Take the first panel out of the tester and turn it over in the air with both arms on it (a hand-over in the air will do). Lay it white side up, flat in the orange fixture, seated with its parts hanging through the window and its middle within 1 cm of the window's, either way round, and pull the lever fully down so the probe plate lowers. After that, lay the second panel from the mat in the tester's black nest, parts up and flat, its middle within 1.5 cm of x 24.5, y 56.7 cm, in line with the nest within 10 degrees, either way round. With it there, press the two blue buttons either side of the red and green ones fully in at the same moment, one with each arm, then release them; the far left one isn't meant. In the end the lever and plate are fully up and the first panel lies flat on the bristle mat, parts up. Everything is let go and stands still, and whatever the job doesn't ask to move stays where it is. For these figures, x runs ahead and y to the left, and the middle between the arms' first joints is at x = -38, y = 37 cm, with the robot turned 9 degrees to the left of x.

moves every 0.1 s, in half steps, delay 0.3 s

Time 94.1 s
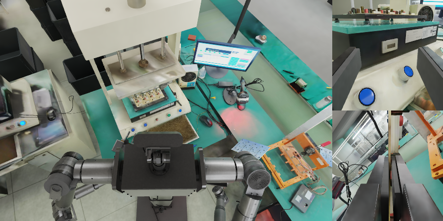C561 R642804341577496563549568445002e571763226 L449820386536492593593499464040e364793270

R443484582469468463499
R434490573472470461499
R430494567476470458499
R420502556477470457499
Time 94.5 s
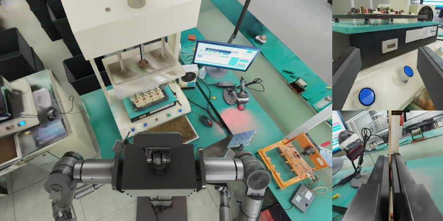C561 R631802359558497581577536446002e581766226 L449820386536492593593499464040e364793270

R414506548481470455499
R403514536485470454499
R398518528488470452499
R389526517491470450499
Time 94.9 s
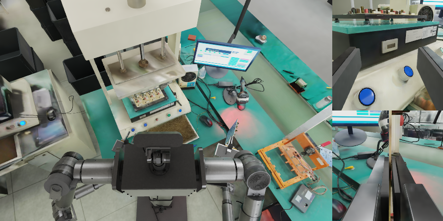C561 R613803374535501594594494465002e587770228 L449820386536492593593499464040e364793270

R386530509494470450499
R383534504495470452499
R383534504497470451499
R380534504497470451499
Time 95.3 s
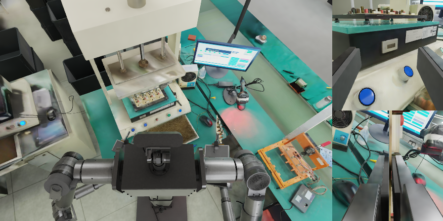C561 R591807379513500599589457488002e592773230 L449820386536492593593499464040e364793270

R380534504494470450499
R382534502494470450499
R383530504497470451499
R381530505497470451499
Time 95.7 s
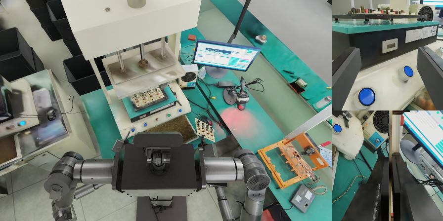C561 R566815379491503600567426509002e594777233 L449820386536492593593499464040e364793270

R381530505498470452499
R380528504498470452499
R380528504497470451499
R393532507497472458499
